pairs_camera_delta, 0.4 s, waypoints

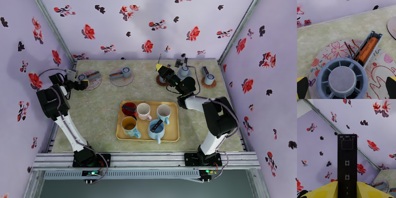R 53 -171 850, -73 -68 2, 21 -20 96, 19. L -464 -139 1125, 39 -49 78, 91 36 -22, 92. Camera 960, 1 -51 -86

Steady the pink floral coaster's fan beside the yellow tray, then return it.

R: position x=+0 y=+0 z=+0 rotation rx=-0.1 ry=+0.0 rz=+0.0 grip=-19 | L: position x=-1 y=-3 z=+14 rotation rx=+0.3 ry=-1.0 rz=-1.2 grip=+1
